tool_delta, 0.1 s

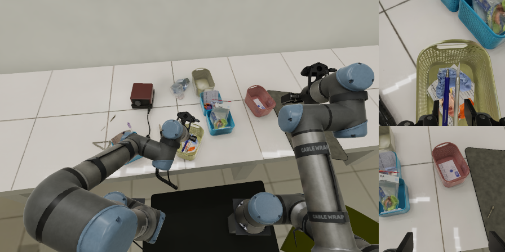R 438 633 528, 0 89 46, 100 0 -1, 88. L -6 903 522, 16 89 41, 93 0 -38, 33. Camera 1040, 1 84 54, 100 -1 0

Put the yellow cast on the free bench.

R501568499500500500500 L472426465493489531512
